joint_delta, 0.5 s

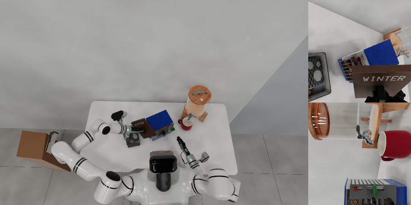R joints -8 105 -157 -58 51 -60 71, 335 -142 119, 91 40 -11, -10 -5 -99, 25. L joints -42 -54 129 105 -106 -45 -40, 349 107 261, 22 -59 -78, -3 -80 60, 14. Camera -93 44 1396, 50 -1 -87, -3 -100 0

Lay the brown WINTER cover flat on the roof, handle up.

R498501504501495502502501 L459500524483473510288486
